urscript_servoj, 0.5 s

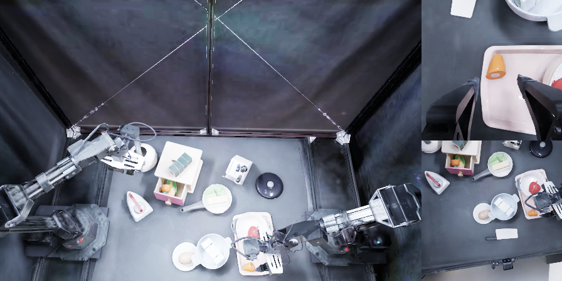R joints 10 -15 55 26 23 -18, -98 -171 74, -26 42 -87, 96 17 -20, 47. L joints 41 -20 23 1 84 -35, 166 274 222, 3 -3 -100, 26 97 -3, 28. Camera -220 1 1242, 45 -1 -89, 2 -100 2
servoj([0.1814, -0.2594, 0.9535, 0.4578, 0.4032, -0.3172]) # right
rq_move(78) # right
servoj([0.7117, -0.3462, 0.3958, 0.0106, 1.4627, -0.6184]) # left
rq_move(149) # left

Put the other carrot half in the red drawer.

servoj([0.1979, -0.2363, 0.9591, 0.4364, 0.3976, -0.2848]) # right
rq_move(77) # right
rq_move(150) # left
